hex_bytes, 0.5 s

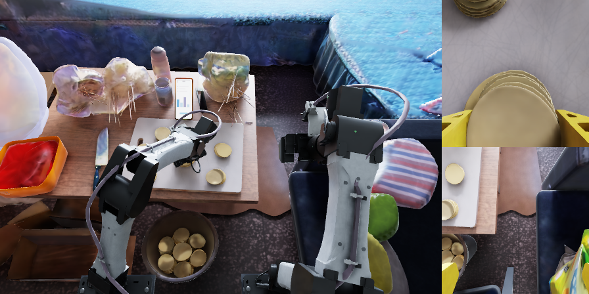R 230 554 361, 1 89 45, 100 -2 1, 94. L -106 829 523, -26 86 44, 86 0 50, 60. Camera 880, 2 83 56, 100 -3 0

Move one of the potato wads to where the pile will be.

8008008008008008000008057FF7F680080080079D
